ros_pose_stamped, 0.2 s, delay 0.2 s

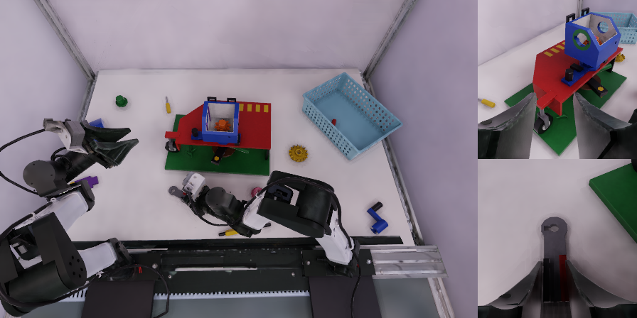R 208 144 19, 48 83 -28, 87 -50 0, 23. L 292 262 249, 62 -77 14, -78 -62 0, 36. Camera -89 -10 837, 47 -2 -88, -2 -100 1
right_pose: {position: {x: 0.2081, y: 0.1440, z: 0.0188}, orientation: {x: -0.692, y: -0.399, z: -0.519, w: 0.303}}
right_gripper: {position: 0.0231}
left_pose: {position: {x: 0.2920, y: 0.2621, z: 0.2493}, orientation: {x: 0.593, y: -0.283, z: 0.679, w: 0.328}}
left_gripper: {position: 0.0359}

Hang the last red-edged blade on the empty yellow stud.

right_pose: {position: {x: 0.2086, y: 0.1436, z: 0.0194}, orientation: {x: -0.690, y: -0.400, z: -0.520, w: 0.306}}
right_gripper: {position: 0.0000}
left_pose: {position: {x: 0.2921, y: 0.2621, z: 0.2493}, orientation: {x: 0.592, y: -0.283, z: 0.679, w: 0.328}}
left_gripper: {position: 0.0362}
